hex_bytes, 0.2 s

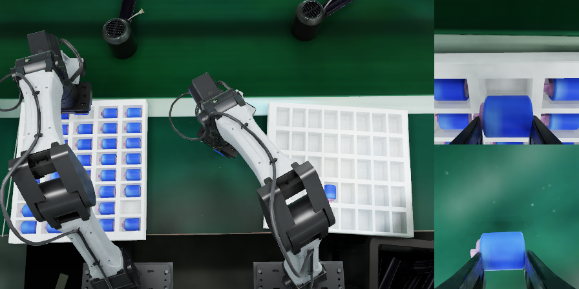R 14 999 264, 1 100 -2, 85 -2 -53, 33. L -336 976 352, -2 100 5, 100 2 3, 36. Camera 1060, 0 97 26, 100 0 0

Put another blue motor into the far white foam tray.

7F97FD8157F77FB7ECC60800800800800800800C0B
